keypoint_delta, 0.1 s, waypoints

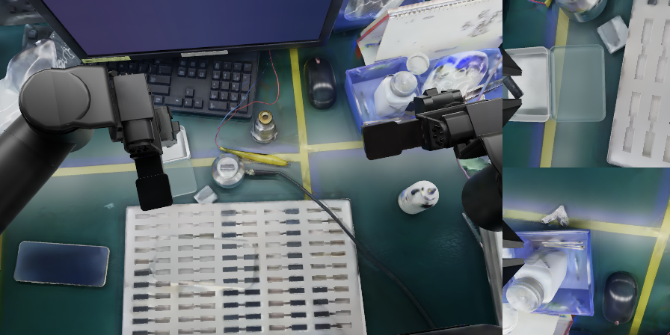R 274 731 270, 0 92 40, -22 -39 89, 11. L -164 788 245, -4 99 13, -98 -1 -21, 24. Camera 848, 0 97 24, 100 0 0

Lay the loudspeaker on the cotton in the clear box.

R500501500499498504501501496 L499505508526501504480500494
